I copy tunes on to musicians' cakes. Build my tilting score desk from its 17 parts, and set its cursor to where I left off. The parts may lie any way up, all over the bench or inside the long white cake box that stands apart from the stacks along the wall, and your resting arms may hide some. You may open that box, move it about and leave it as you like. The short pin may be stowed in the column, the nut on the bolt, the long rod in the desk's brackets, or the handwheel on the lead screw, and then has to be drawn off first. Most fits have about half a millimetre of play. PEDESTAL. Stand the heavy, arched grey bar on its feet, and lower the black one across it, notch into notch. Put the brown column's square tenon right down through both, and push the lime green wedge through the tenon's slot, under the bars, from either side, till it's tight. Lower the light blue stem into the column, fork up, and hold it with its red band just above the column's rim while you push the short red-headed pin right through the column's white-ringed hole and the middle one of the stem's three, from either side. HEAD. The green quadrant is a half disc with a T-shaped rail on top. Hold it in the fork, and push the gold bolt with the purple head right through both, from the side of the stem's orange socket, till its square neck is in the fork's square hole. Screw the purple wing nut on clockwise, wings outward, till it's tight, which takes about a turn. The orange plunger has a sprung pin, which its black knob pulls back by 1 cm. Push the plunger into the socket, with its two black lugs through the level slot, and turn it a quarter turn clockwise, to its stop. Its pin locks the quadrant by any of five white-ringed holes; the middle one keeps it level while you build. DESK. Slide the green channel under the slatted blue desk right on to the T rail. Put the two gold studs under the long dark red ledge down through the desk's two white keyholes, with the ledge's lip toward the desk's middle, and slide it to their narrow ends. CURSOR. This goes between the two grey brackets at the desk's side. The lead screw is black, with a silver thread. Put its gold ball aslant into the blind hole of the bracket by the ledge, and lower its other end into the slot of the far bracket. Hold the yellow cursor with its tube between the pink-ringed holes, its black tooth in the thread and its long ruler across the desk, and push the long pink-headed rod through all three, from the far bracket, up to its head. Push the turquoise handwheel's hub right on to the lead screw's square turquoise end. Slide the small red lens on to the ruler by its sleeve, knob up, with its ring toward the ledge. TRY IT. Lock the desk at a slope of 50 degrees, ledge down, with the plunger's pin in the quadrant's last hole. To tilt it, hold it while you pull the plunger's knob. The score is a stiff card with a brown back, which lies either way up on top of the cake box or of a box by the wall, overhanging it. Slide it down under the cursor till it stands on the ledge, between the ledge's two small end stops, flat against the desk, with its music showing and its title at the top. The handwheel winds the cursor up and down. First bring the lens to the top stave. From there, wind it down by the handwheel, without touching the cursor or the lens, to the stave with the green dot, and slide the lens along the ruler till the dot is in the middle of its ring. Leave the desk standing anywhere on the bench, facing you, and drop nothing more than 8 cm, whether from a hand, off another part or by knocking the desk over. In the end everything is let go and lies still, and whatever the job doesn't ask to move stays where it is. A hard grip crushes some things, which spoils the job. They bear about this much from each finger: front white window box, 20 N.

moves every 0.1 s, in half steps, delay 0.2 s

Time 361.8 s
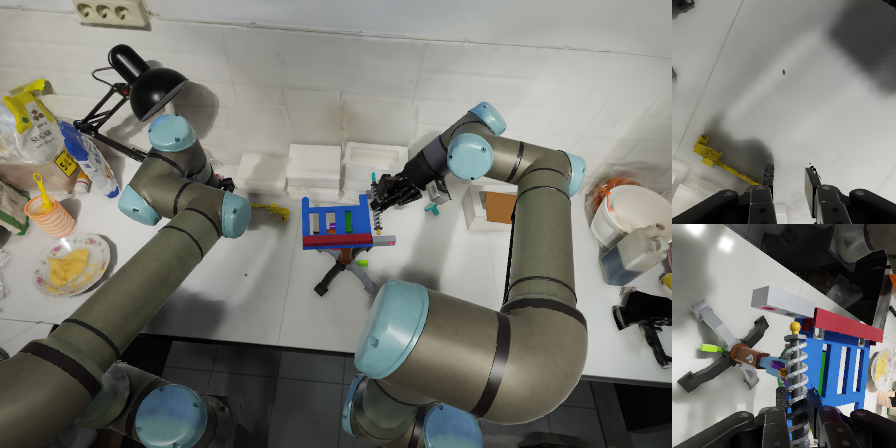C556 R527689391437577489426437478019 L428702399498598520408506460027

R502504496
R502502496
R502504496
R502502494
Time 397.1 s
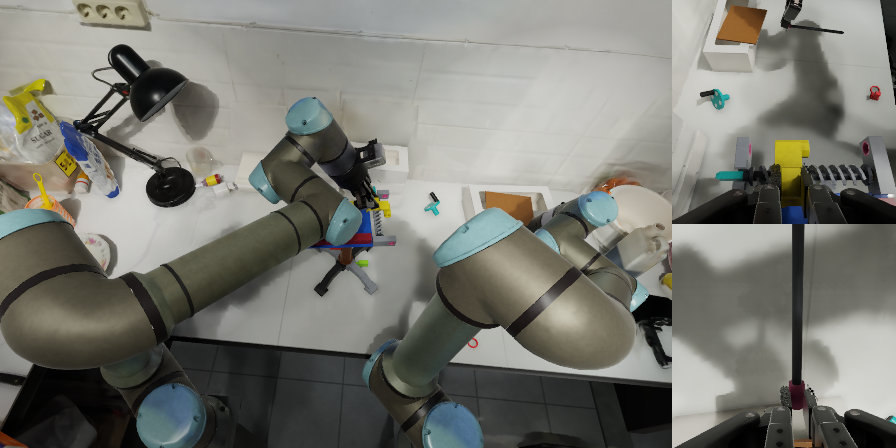C556 R627731408486592536401484503012 L527687393548588505504504400017

R360402669504492532490
R365412637501492528490
R387430602501494522490
R425456562501496514490
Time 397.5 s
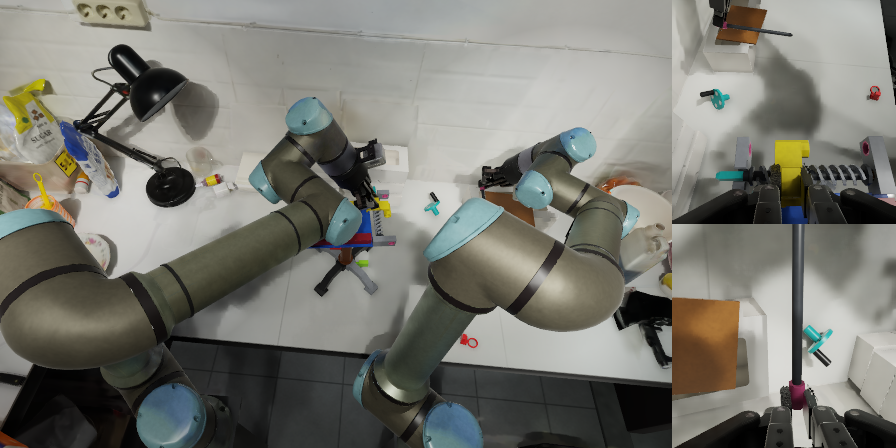C556 R603713440466586538407465497012 L527687393548588505504504400017

R467482526500498506490
R492496506
hold
hold
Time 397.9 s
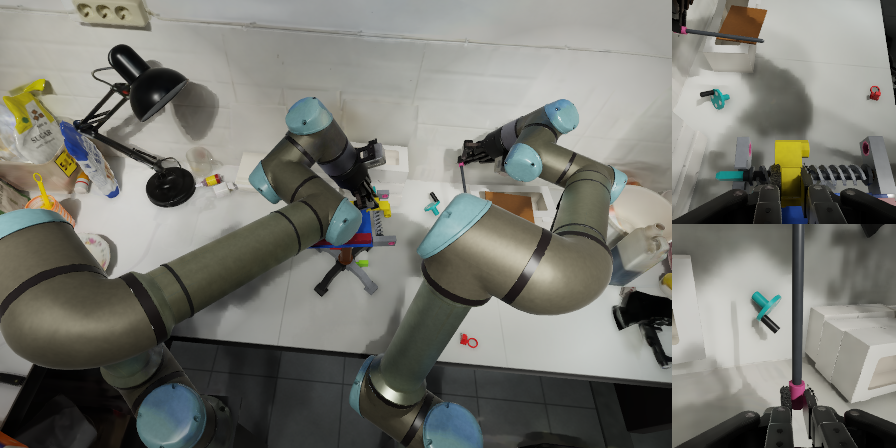C556 R593707448460584537409459495012 L527687393548588505504504400017

hold
R462492508498498508490
R369470521497494528490
R257442528492488550490
R195418519487484565490
R298440508490488543490
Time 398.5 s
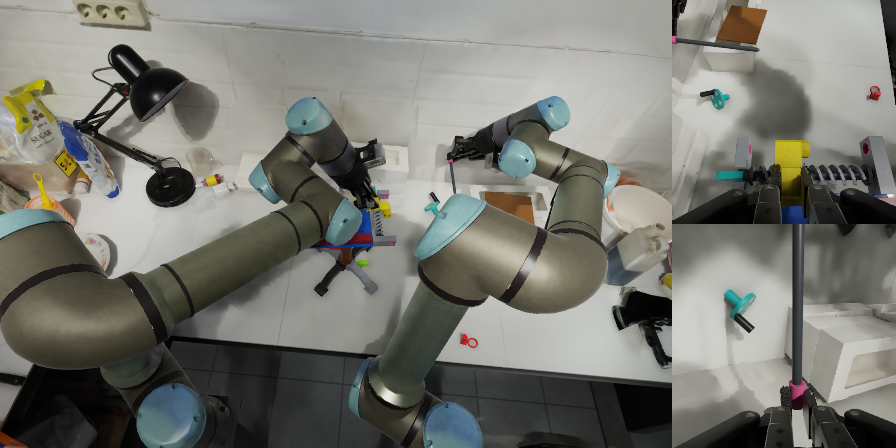C556 R573703451447577534416446493012 L527687393548588505504504400017

R332446496488490537490
R382460494489494525490
R402468495491496520490
R478492499
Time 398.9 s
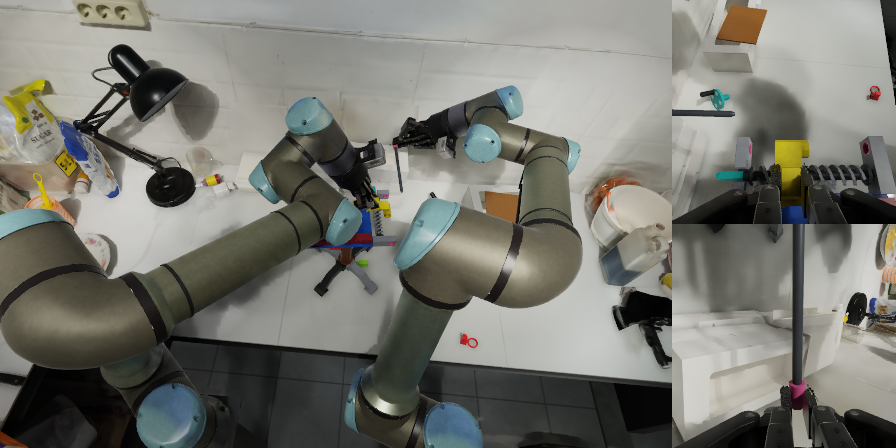C556 R535691451425562524435424492012 L527687393548588505504504400017

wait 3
R502500498
R500502496
R500502494
R500500496
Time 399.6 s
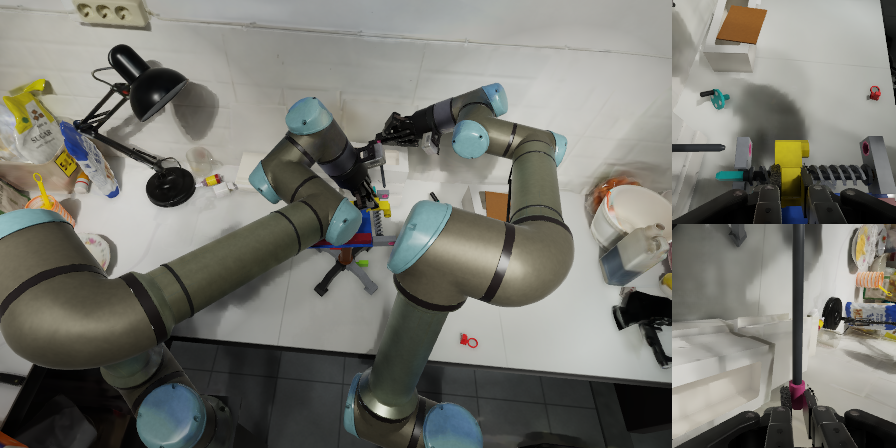C556 R532690451424561523437423494012 L527687393548588505504504400017

R500498496
R500498496
R500498494
R500500494
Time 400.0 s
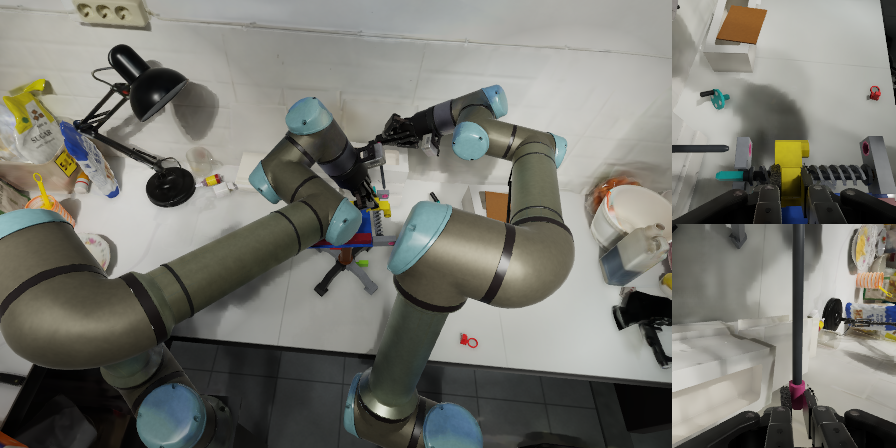C556 R532691450424561523437423494012 L527687393548588505504504400017

R500500494
R500500494
R500498494
R500500494
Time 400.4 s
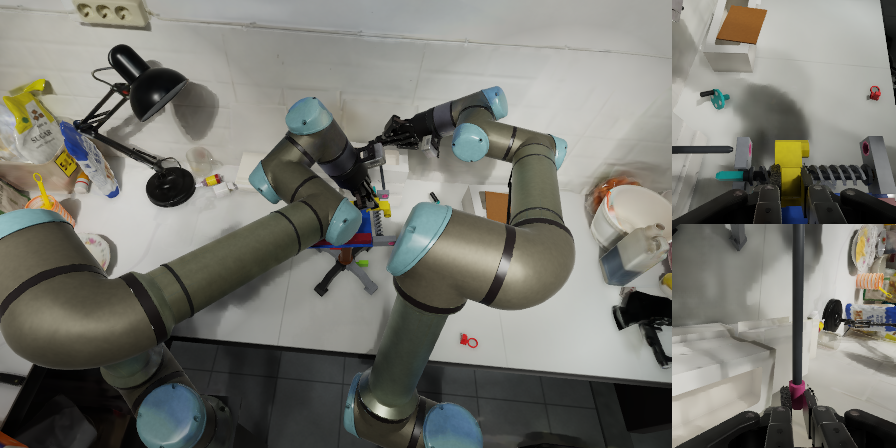C556 R532691449424561523437423494012 L527687393548588505504504400017

R500498496
R500498496
R500498496
R500500494
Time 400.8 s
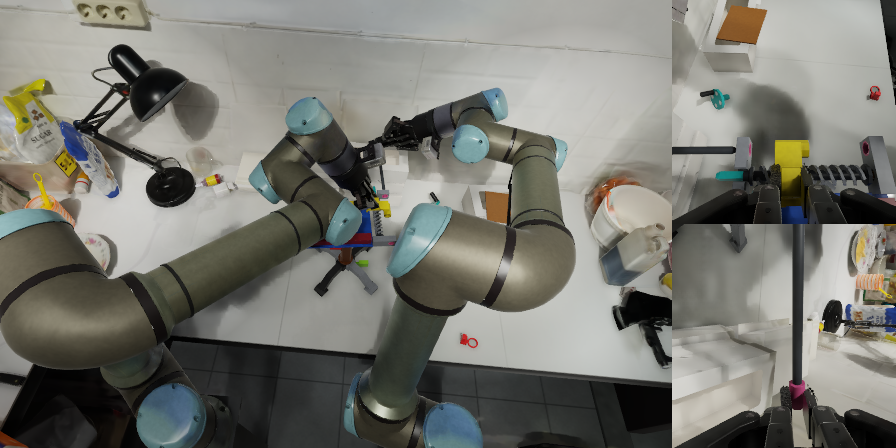C556 R532691448424561523437423494012 L527687393548588505504504400017

R502500494
R502498494
R502498494
R500498494
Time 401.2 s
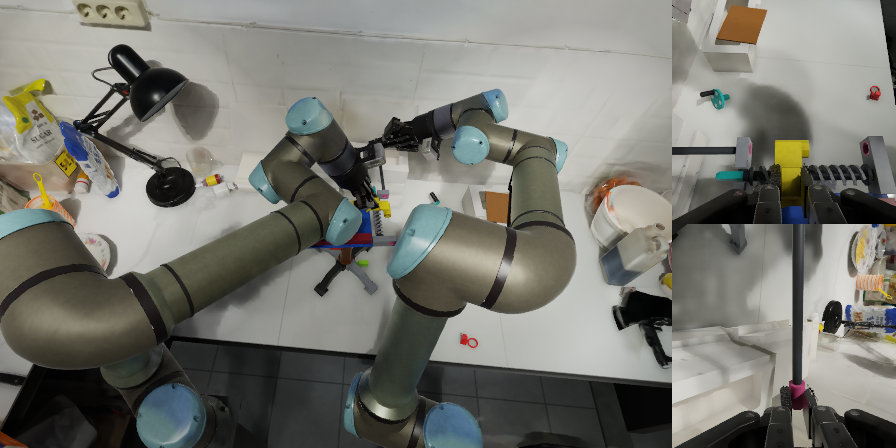C556 R532691447424561523437423494012 L527687393548588505504504400017

R500498494
R500498496
R502498494
R502500494
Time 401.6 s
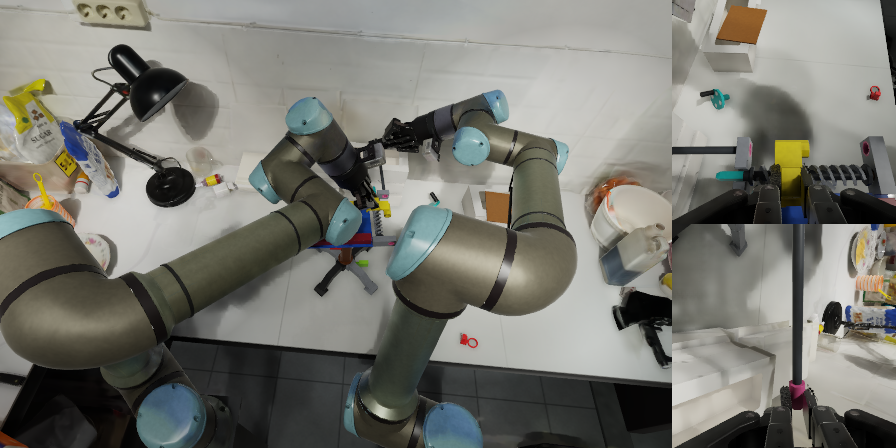C556 R532691446424561523437423493012 L527687393548588505504504400017

R500500494
R500500494
R500498494
R502498494
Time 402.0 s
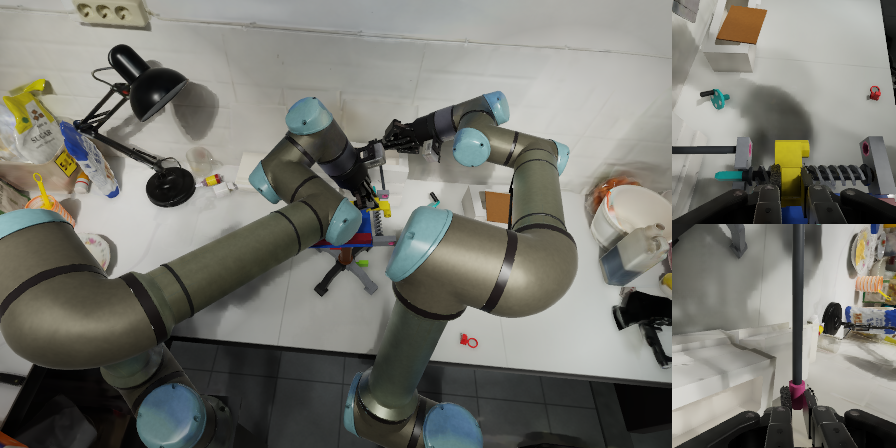C556 R532691445424561523437423494012 L527687393548588505504504400017

R502500494
R502500494
R500500494
R500498494
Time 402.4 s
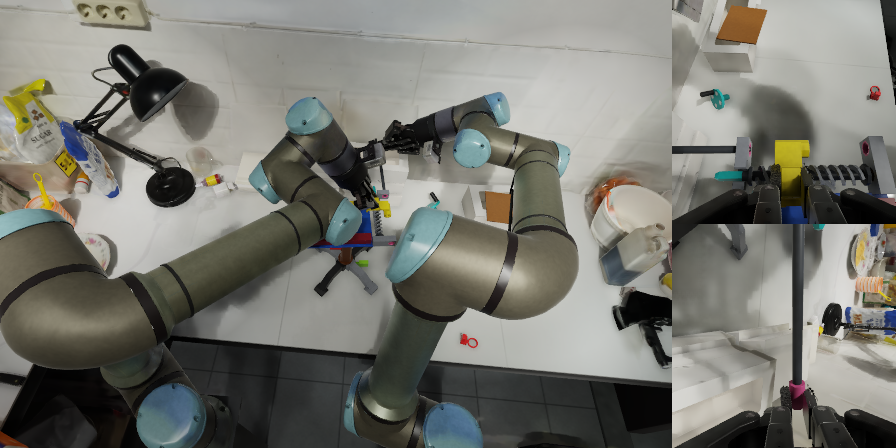C556 R532691444424560523437423494012 L527687393548588505504504400017

R500498494
R502498494
R502500494
R502500494
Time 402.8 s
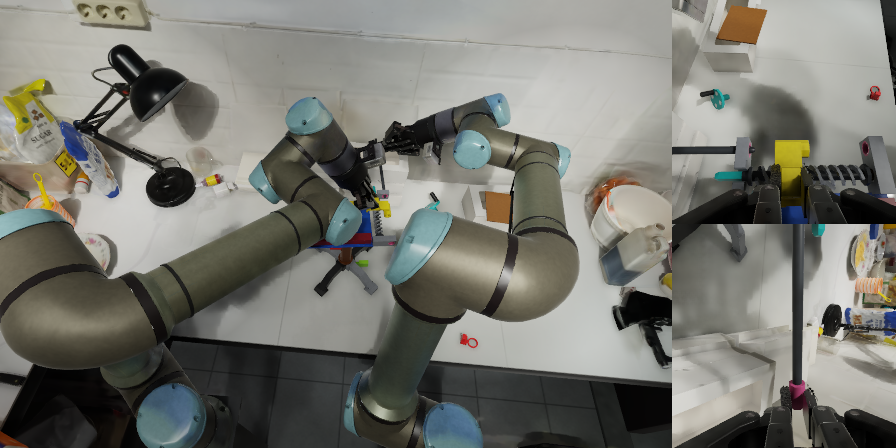C556 R532691443424560523437423493012 L527687393548588505504504400017

R500500494
R500500494
R500500494
R502498494
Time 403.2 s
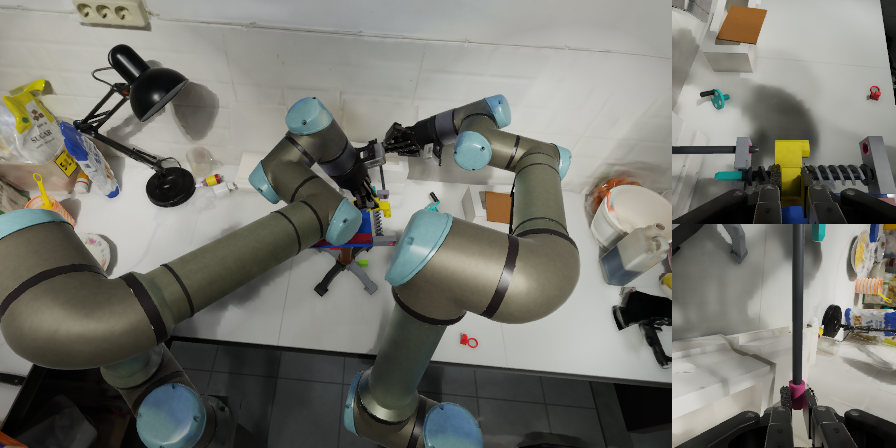C556 R532691442424560523437423494012 L527687393548588505504504400017

R502498494
R502500494
R500500494
R500500494
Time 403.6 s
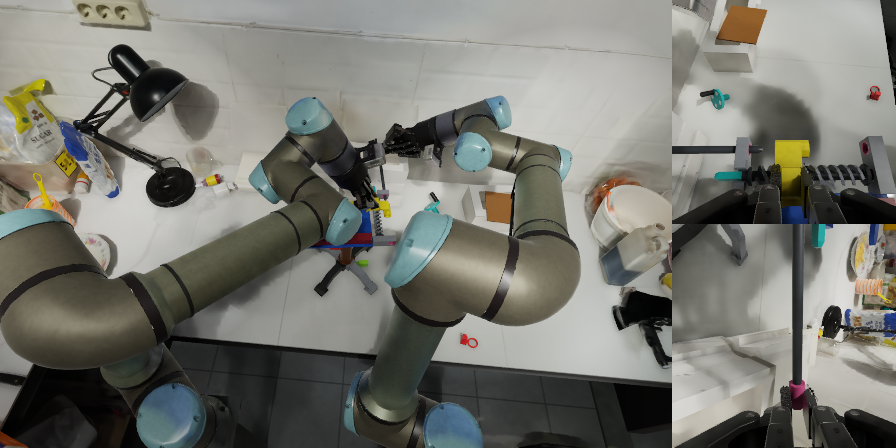C556 R532691441424560523437423494012 L527687393548588505504504400017

R500498494
R502500494
R502498494
R502500494
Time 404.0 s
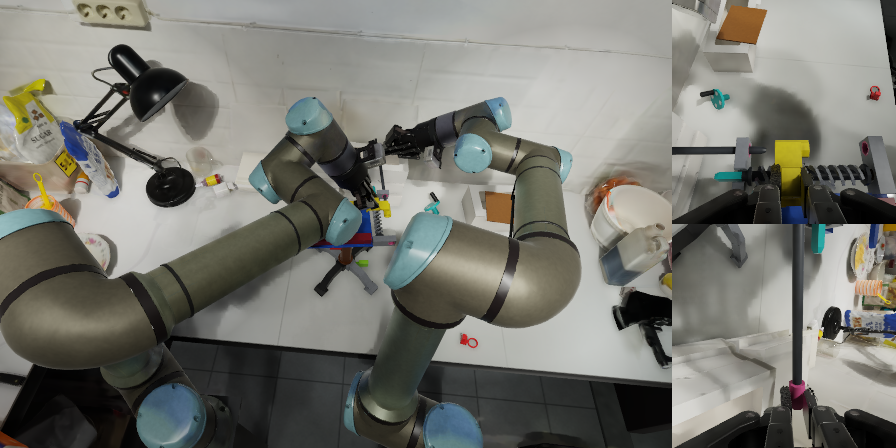C556 R532691440424560523437423494012 L527687393548588505504504400017

R500498494
R502500494
R502500494
R502500494
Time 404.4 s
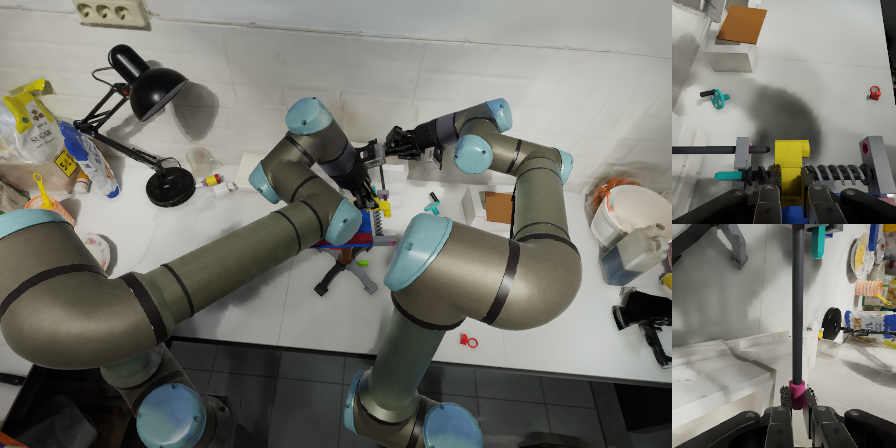C556 R532691439424560523437423493012 L527687393548588505504504400017

R500500494
R500498494
R500500494
R502500494
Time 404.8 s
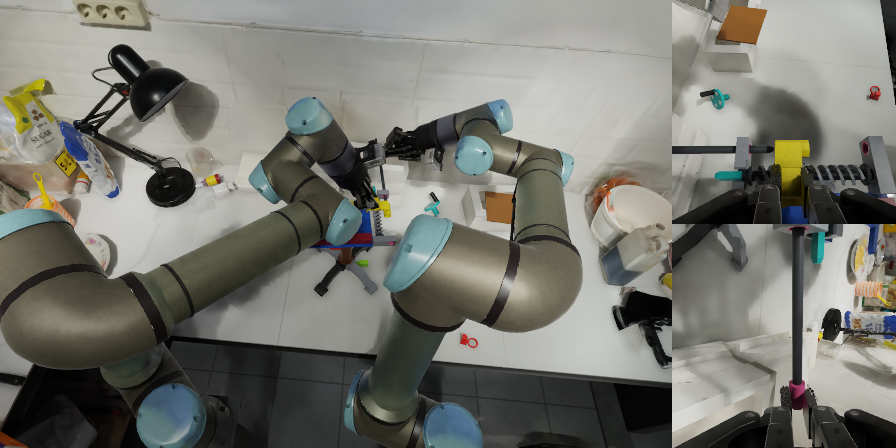C556 R532691438424560523437423494012 L527687393548588505504504400017

R502500492
R502498494
R500500494
R500500494
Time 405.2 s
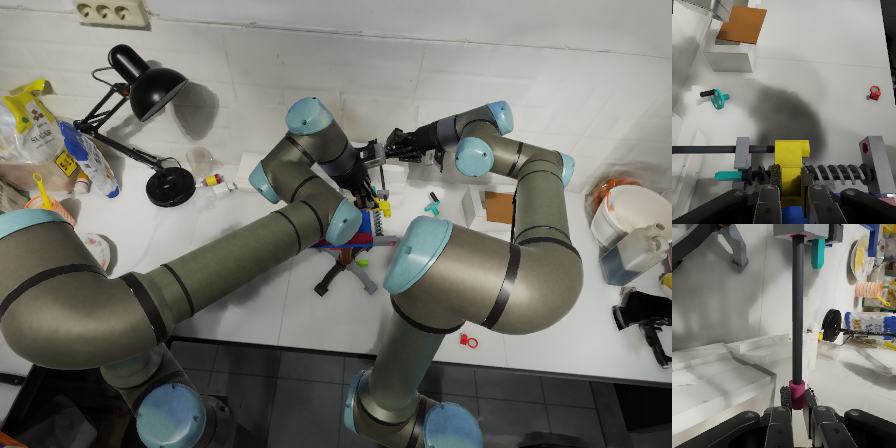C556 R532691437424560523437423493012 L527687393548588505504504400017

R500500494
R502500494
R502500494
R502500492
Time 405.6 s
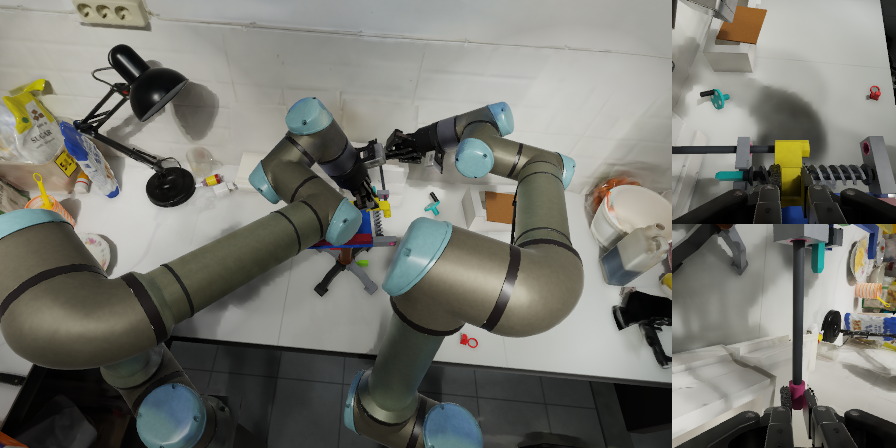C556 R532691436424560523437423494012 L527687393548588505504504400017

R500500494
R500500494
R500500494
R502500494
